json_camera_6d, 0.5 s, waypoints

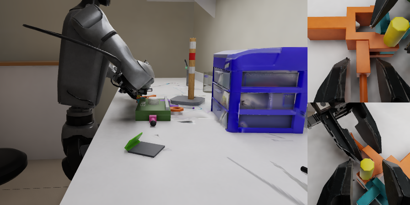R -64 -42 972, -19 28 94, 98 -5 22, 28. L -68 -22 1013, 65 67 -35, -59 16 -79, 25. Camera 208, 0 -98 -21
{"right": {"position": [-0.064, -0.042, 0.972], "rotation": [-0.108, -0.959, 0.263, 0.975, -0.051, 0.215], "gripper": 0.028}, "left": {"position": [-0.068, -0.022, 1.013], "rotation": [0.479, -0.723, -0.498, -0.586, 0.160, -0.795], "gripper": 0.025}}

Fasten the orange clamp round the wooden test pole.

{"right": {"position": [-0.065, -0.040, 0.972], "rotation": [-0.101, -0.958, 0.268, 0.977, -0.044, 0.209], "gripper": 0.000}, "left": {"position": [-0.067, -0.020, 1.013], "rotation": [0.480, -0.722, -0.498, -0.585, 0.159, -0.795], "gripper": 0.000}}
